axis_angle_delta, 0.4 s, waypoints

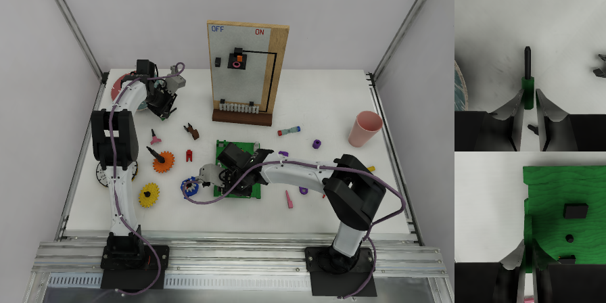R 198 -2 49, 4 35 -93, 100 -3 4, 8. L 521 274 37, 36 -33 -87, -71 -71 -2, 15. Camera -169 18 962, 49 2 -87, 1 -100 -1

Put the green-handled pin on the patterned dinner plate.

right position: -0.2 -0.6 -1.2; rotation: -0.65 0.60 -0.47 2.2; gripper: 0.0
left position: -0.6 0.0 -1.5; rotation: -0.12 0.98 -0.16 2.2; gripper: 0.0
